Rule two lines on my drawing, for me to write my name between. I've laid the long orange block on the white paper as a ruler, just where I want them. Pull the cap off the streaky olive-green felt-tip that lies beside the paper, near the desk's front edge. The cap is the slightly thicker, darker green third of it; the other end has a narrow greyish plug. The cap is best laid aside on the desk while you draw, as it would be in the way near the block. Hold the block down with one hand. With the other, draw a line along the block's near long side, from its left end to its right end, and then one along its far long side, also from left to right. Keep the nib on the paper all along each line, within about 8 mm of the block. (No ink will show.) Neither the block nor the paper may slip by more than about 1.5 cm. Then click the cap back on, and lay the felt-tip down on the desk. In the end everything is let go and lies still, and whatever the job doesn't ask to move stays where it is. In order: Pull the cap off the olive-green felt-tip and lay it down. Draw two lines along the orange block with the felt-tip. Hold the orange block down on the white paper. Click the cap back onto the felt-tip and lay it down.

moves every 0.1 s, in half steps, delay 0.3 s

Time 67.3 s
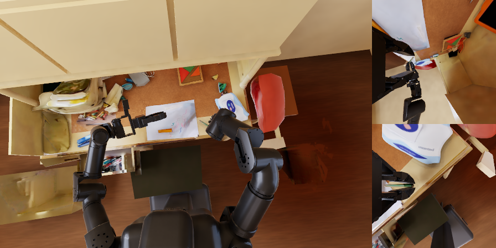C579 R542791295500600501445501416012e561662252 L475760311592522534532410470049e394744217

R502508500
R502508500
R502506500500500500490
R502508500
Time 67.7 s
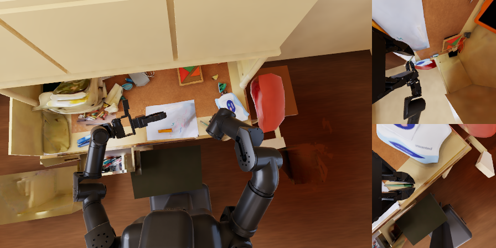C579 R542793294500600500445500416012e561664253 L475760311592522534532410470049e394744217

R502508500
R500508500
R500508500
R500508500
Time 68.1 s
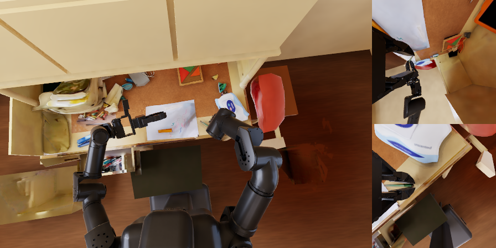C579 R542794294500600500445500416012e561665253 L475760311592522534532410470049e394744217

R500508500
R500508502
R500508502
R500508500
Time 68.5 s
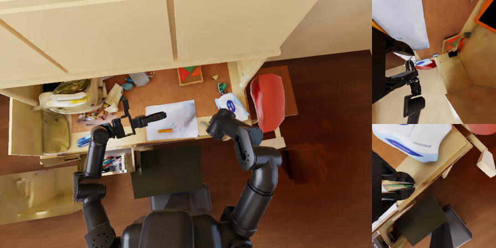C579 R542795294500600500445500416012e561666254 L475760311592522534532410470049e394744217

R500506500e508510503
R500504500e508510501
hold
hold
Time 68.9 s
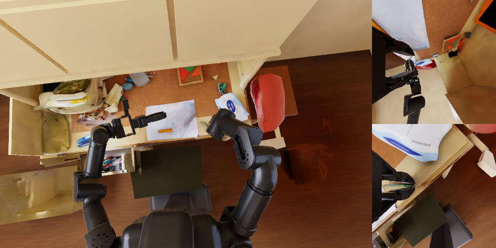C579 R542796295500600500445500416012e562667254 L475760311592522534532410470049e394744217

hold
R500502500500500500523
R500502500500500500523
R500502500500500500520
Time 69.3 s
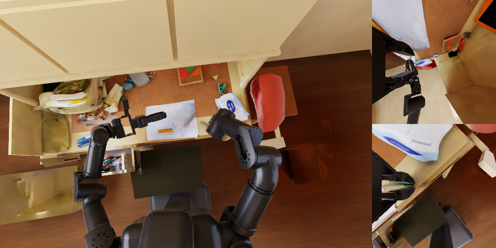C579 R542796295500600500445500416012e562667254 L475760311592522534532410470049e394744217

R500500500500500500509
hold
hold
hold
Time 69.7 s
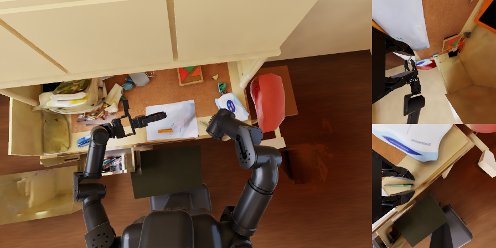C579 R542797294500600500445500416033e562667254 L475760311592522534532410470049e394744217

hold
R500488500
R500476500
R500468500
R498468500
R498468500
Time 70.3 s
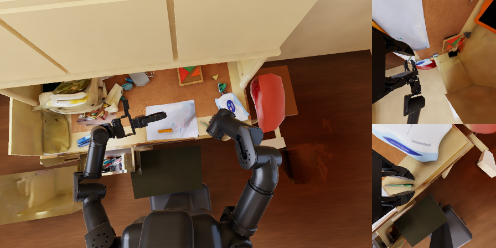C579 R543795295500600500445500416033e562666253 L475760311592522534532410470049e394744217

R498468500
R498468498
R500468498
R500480498
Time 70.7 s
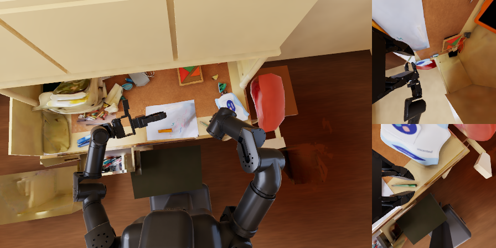C579 R542788295500600500445500416033e563662251 L475760311592522534532410470049e394744217

R500494500
hold
hold
hold
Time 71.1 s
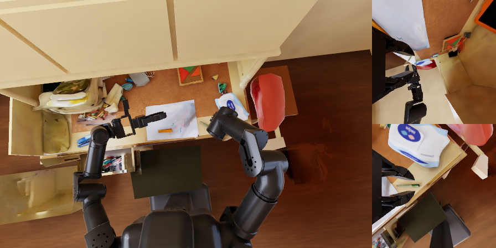C579 R542784295500600501445500416033e563659250 L475760311592522534532410470049e394744217

hold
hold
hold
hold
